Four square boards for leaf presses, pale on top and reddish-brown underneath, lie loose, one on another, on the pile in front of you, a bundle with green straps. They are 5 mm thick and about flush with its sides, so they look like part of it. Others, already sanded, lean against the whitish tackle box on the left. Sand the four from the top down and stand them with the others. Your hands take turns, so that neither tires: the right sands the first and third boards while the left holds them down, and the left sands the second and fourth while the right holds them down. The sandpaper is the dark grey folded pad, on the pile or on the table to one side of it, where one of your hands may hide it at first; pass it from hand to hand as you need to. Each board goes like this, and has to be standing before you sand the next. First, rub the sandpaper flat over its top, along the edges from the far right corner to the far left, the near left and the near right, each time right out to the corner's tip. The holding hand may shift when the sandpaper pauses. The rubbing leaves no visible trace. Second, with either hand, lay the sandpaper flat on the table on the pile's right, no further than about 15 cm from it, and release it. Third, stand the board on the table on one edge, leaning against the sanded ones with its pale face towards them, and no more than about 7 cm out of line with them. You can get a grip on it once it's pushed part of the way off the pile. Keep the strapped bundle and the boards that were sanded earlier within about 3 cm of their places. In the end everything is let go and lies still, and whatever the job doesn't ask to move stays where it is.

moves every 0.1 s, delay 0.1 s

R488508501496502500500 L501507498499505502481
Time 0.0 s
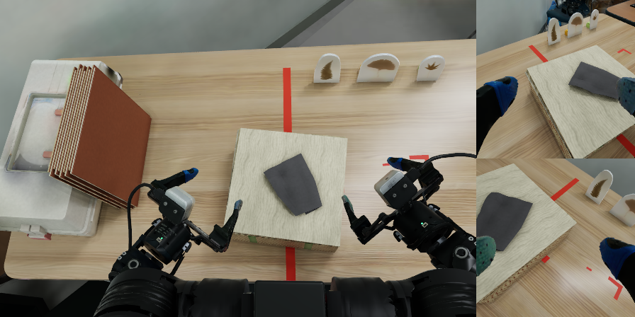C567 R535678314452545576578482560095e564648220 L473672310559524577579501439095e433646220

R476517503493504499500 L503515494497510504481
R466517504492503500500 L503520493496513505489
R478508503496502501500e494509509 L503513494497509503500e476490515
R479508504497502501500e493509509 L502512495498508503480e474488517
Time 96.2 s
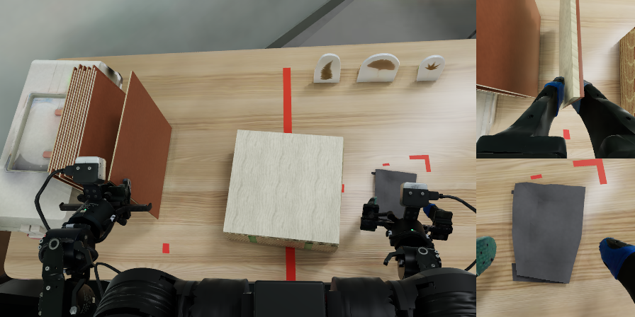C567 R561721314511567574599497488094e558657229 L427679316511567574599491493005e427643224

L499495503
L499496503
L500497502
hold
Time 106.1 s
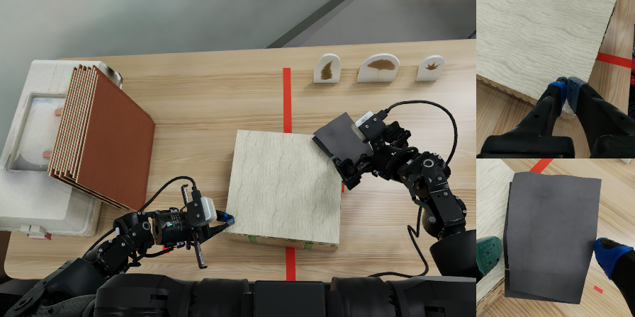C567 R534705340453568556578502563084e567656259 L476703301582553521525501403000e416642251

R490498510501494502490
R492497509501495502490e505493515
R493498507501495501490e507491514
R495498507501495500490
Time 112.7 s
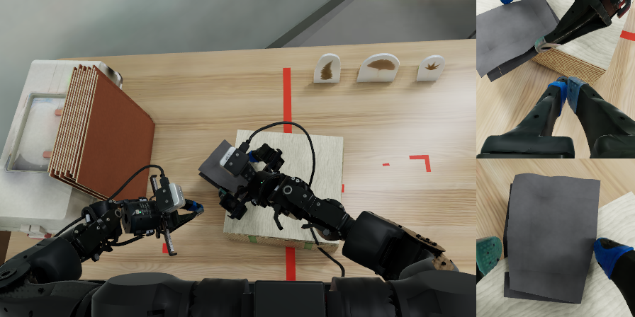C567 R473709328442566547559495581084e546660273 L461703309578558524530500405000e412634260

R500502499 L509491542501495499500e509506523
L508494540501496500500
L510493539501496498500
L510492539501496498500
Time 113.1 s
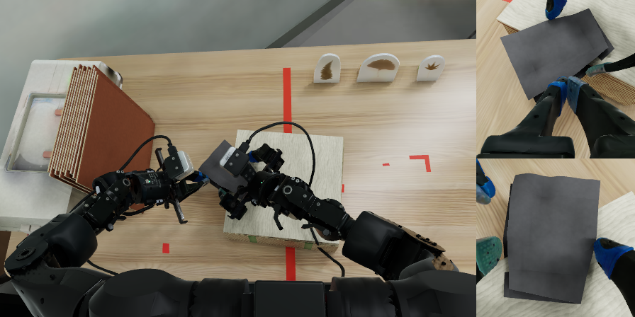C567 R472709328442566547559495581084e546660273 L463703324575560529536501407000e416637268

Re502498504 L509492541501495499500
Re502498504 L509491542501495498500
L512492540501496498500
R502500501 L512495539501496500500
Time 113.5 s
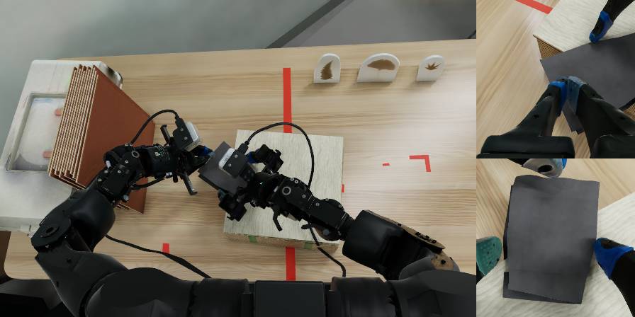C567 R472709328441566547558495581084e546659273 L466703339571562533542501409000e423640277

R502500501 L513494531501497499500
R502500501 L522499518
R502500501 L529503509
R501500501 L527501505501500496500
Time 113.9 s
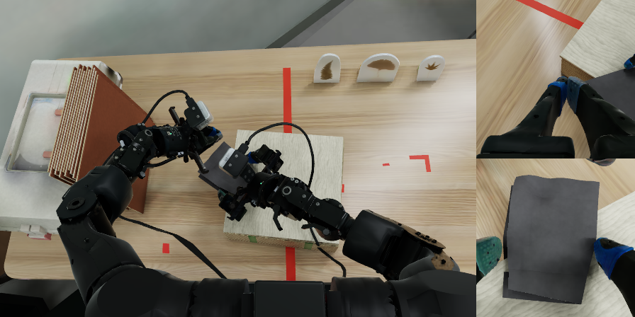C567 R472709328441566546558495581084e546659273 L472704349568564536545502411000e430640286

R501500501 L523500503501500496500
L519501504501499497500
L522501503501500496500e512511500
L521499503501500496500e511511499
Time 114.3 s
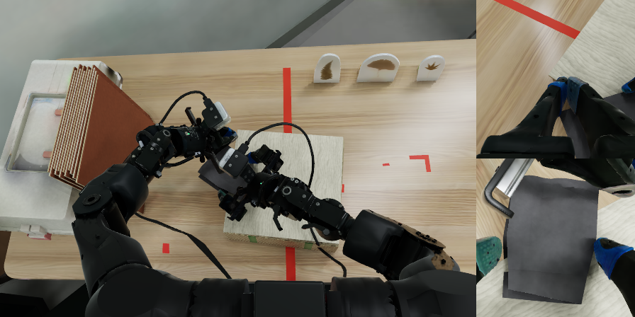C567 R472709328441566546558495581084e546659273 L479707349568564535544502410000e434643287

L516497503500499496500
L511498503501500496500
L507500503501500496500
L504501503501500497500
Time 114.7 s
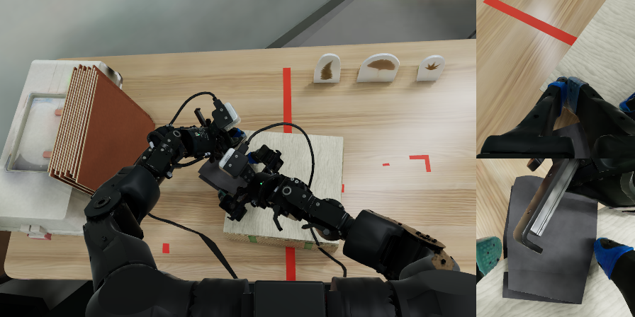C567 R472709328441566546558495581084e546659273 L482708350570562536545501411000e438645287

L504502501
L504505499
L503507498
L503507497
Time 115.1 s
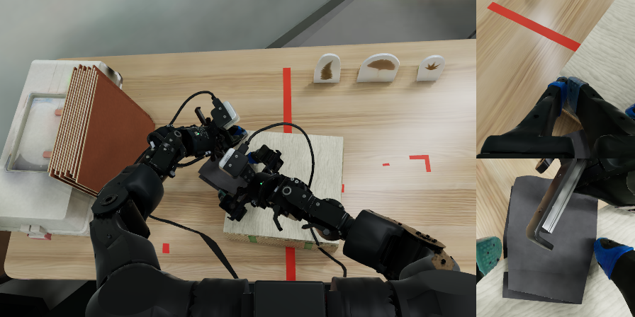C567 R472709328441566546558495581084e547659273 L483708351571560537546501411000e440645288

L502506495
L502506494
L501506494
L501506494
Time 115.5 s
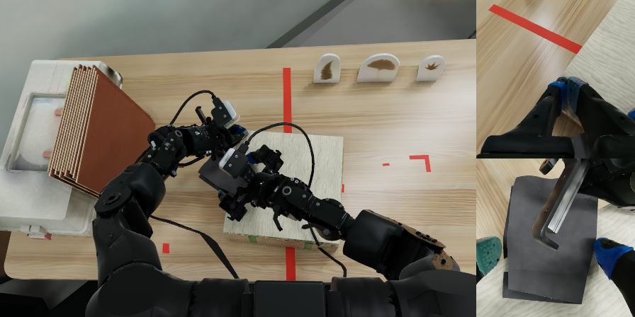C567 R472709328441566546558495581084e547659273 L483708352571559538546501411000e440646289

L501506494
L501506494
L501506494
L501506494
L501506494
L501506494
L501506494
L501506494
R500500488500499500490 L501507494
R499499475501497500490 L501506494
R496500464499495501490 L501506494
R493501459498494501490 L501506494
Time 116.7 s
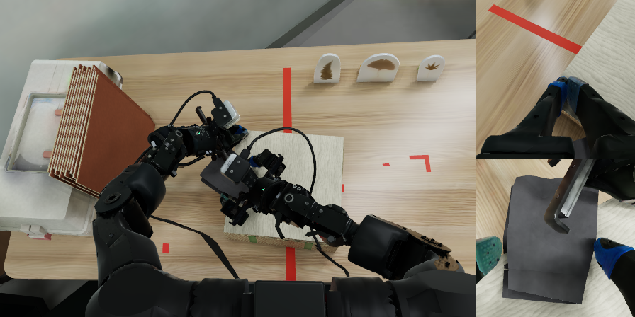C567 R473709322441566547557493582084e549660270 L483708351571559538546501411000e440646289

R493502458497494501490 L501506495
R494502458496494502490e505506476 L501506495
R495502459498495501490e504506474 L501506495
R495503459499495500490 L501506495
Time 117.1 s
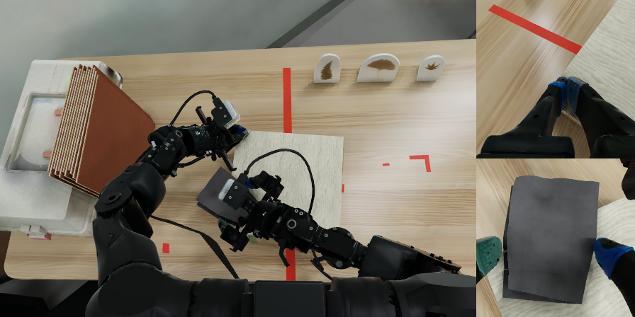C567 R472708309438565544553494584083e552661264 L483708351571559538546501411000e440646289

R496503472499496500490 L501506495
R496502485498497500490 L501506495
R498491493500498503490 L501506494
R499482493501498505490 L501506495
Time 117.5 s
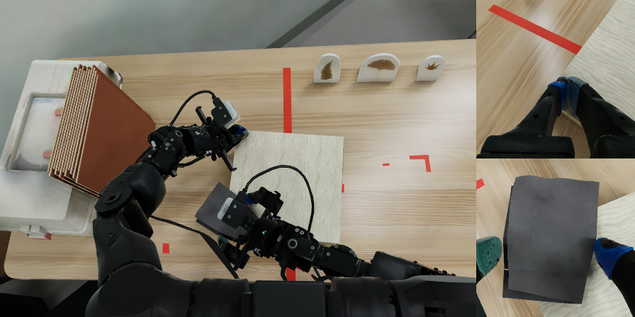C567 R472709303438566542551493586083e555662259 L483708351571559538546501411000e440646289

R510484493501499505490e515497485 L501506495
R518488494501500505490e519495482 L501506494
R516501496500501502490 L501506495
R508509498499500499490 L501506495
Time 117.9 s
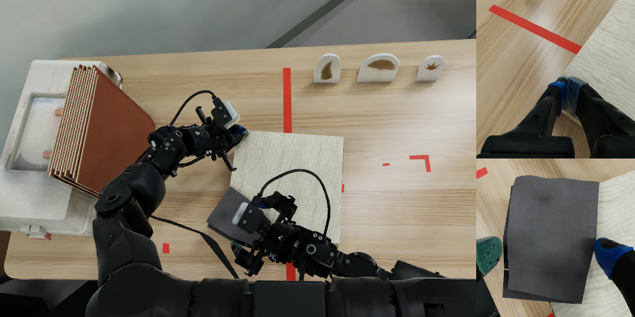C567 R480708301438566542551494586083e561660255 L483708351571559538546501411000e440646289

R515507497 L501506494
R529504495499501500490 L501506495
R525504495 L501506495
R525504494 L500506494
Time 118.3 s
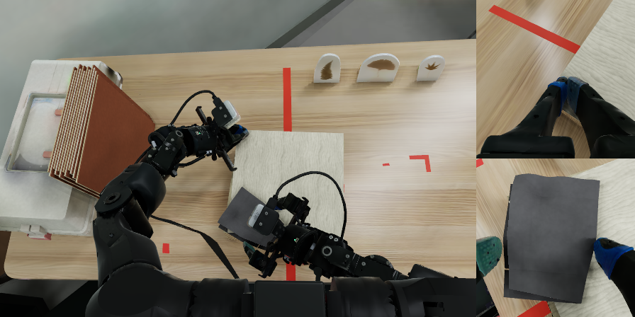C567 R485708300437565542551494586083e565658254 L483708352571559538546501411000e441646289

R532503493498501499490 L500506494
R525504494 L500506494
R525504494 L500506494
R531502493499501499490 L500506495
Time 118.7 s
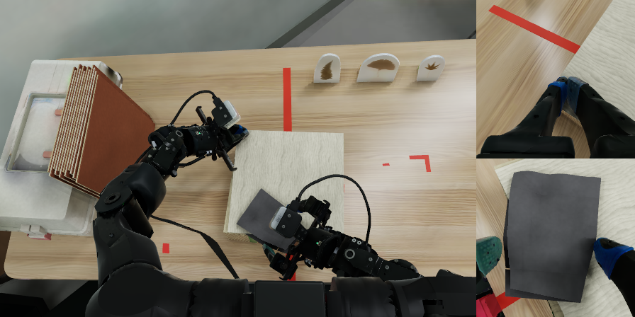C567 R495709299438565543552494585083e572653251 L483708352571559538546501411000e441646289

R524503495 L500506495
R523503494e511489489 L500506495
R530502493499501500490 L500506495
R524502495 L500506495
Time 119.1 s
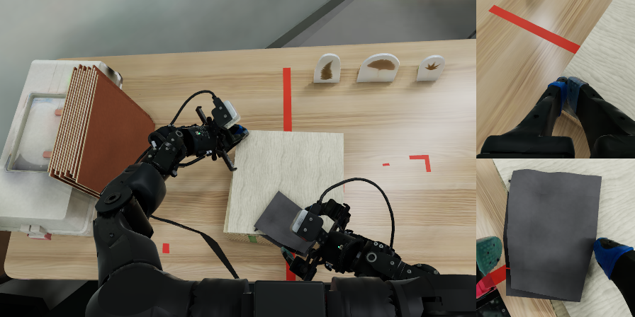C567 R507709297438565543553494584083e579647248 L483708352571559538546501411000e441646289

R524503495 L500506495
R531502494499502499490 L500506495
R524503496 L500506495
R521503496 L500506495
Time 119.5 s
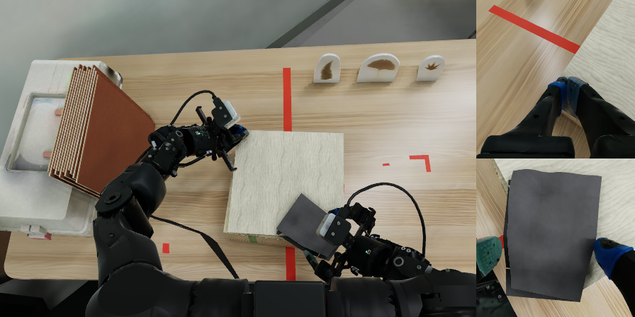C567 R517709295439566544555494583083e584641246 L483708352571559538546501411000e441646289

R522502495 L500506495
R524502495 L500506495
R514502497 L500506495
R506502499501501503490 L500506495
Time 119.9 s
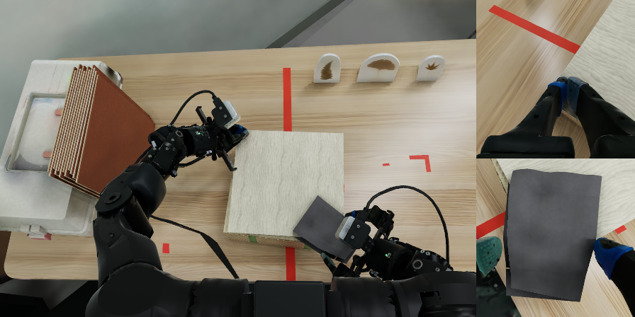C567 R524709294440566544555494583083e586637245 L483708352571559538546501411000e440646289

R500501499503501506490 L500506495
R499488499502500504490 L500491495
R498476500 L500477495
R495479501 L501478497
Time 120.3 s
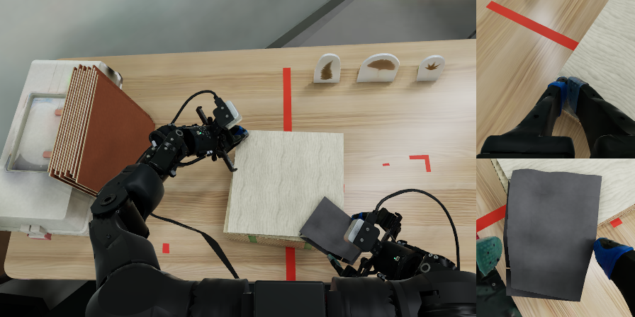C567 R528707293441566546556493583083e587634245 L482708348568566533544500410000e438645288

R489486501502499505490 L507480506503499494500
R490493500501500505490 L510483509503499493500
R491494501501500504490 L507485509503498494500
R491494501501500504490 L507485510503498494500
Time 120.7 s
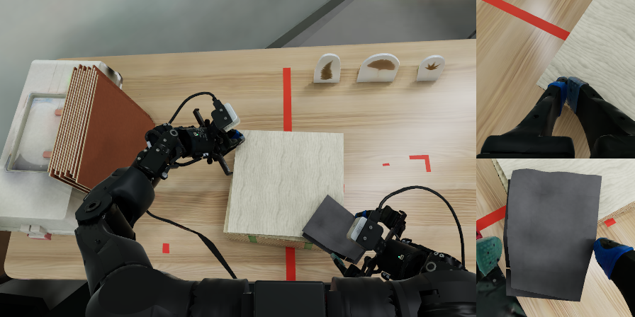C567 R527705293440566546556493583083e589632245 L481707347567566533544500410000e434644286

R491493501501500504490 L507484510504498494500
R493495501501500503490 L505489506503499496500
R496497501 L503493504502500497500
R498499500 L500496503
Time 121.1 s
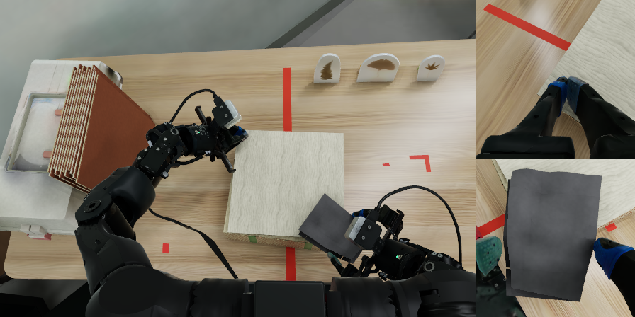C567 R525704294438564546556494583083e589632245 L483703349571561535545500410000e434644286

L499498502
hold
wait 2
R510499507499507500490 L498490496503502502514
R519498513499515500490 L496480491507503503506
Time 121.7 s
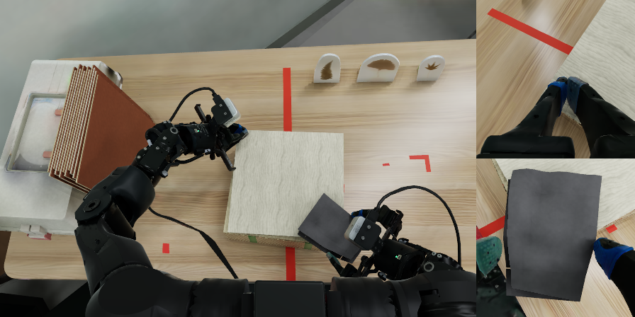C567 R526704294439563548559495580083e589632244 L483702349570562536544502410003e432643285

R524498516499518500490 L494484486513505504505
R524499514499517500490 L495496480515507505500
R525498515499517499490 L494502476515508505506
R525498515498518499490 L494503475515508505505
